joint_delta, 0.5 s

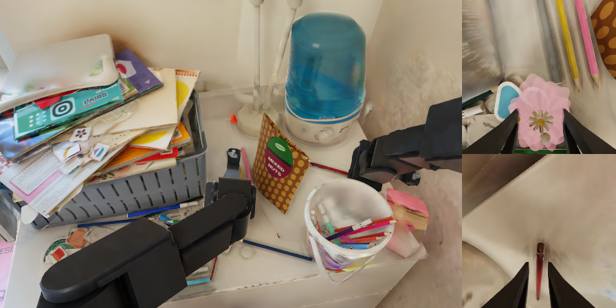R joints 89 161 -15 -58 86 -8 -6, 595 -299 22, 43 1 -90, -81 45 -38, 21. L joints 58 -6 -85 63 66 46 -53, 562 11 17, 42 0 -91, -22 -97 -10, 46. Camera 114 82 765, 62 -11 -78, -17 -98 0

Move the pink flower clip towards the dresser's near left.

R500500500500500500500501 L500500500500500499500488
